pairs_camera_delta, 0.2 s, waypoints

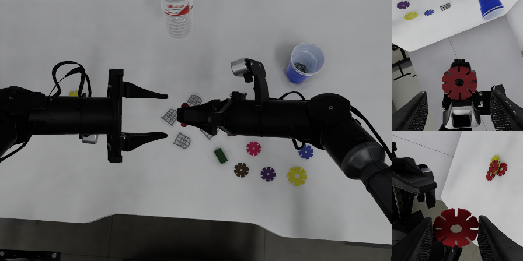R -9 -28 669, -91 -7 40, 41 -9 91, 39. L -61 -24 656, 92 -1 39, 4 -99 -13, 56. Camera 874, 0 -24 -97

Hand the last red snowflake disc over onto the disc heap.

R: position x=-1 y=-1 z=-2 rotation rx=+0.6 ry=-0.3 rz=+0.0 grip=-11 | L: position x=+0 y=+0 z=+0 grip=+1
